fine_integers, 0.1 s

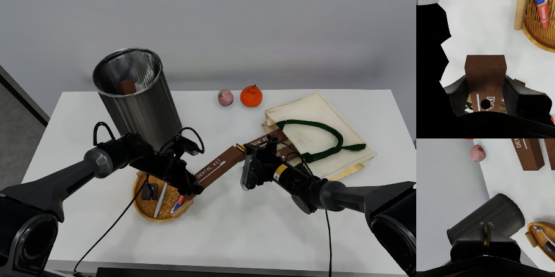R 381 -29 192, 73 58 -35, -55 21 -81, 3. L 272 115 185, 3 -52 -85, 72 60 -34, 44. Camera -9 7 851, 54 10 -84, 7 -99 -8
38074,-2897,19220,-14620,12734,-2441,261,27203,11475,18481,10985,25903,-7138,4396

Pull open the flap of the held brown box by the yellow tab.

37682,-3321,18193,-11751,15283,410,48,27197,11466,18481,10985,25903,-7138,4174
